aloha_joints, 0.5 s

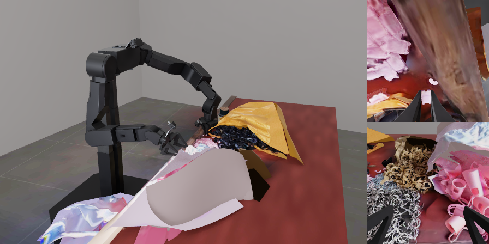R joints 5 4 -2 -106 -4 -1 33, 437 -238 98, 92 -3 -38, -3 -100 0, 100. L joints 64 -29 -91 66 24 -70 -37, 435 205 13, -8 5 -100, -89 45 10, 12. Camera 990 -1728 819, -32 88 -34, 94 34 0
[1.114, -0.513, -1.592, 1.153, 0.414, -1.214, -0.647, 0.12, 0.087, 0.078, -0.035, -1.844, -0.073, -0.020, 0.580, 1.00]

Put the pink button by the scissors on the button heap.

[1.217, -0.519, -1.592, 1.223, 0.661, -1.240, -0.796, 0.09, 0.087, 0.078, -0.035, -1.844, -0.073, -0.020, 0.580, 0.99]
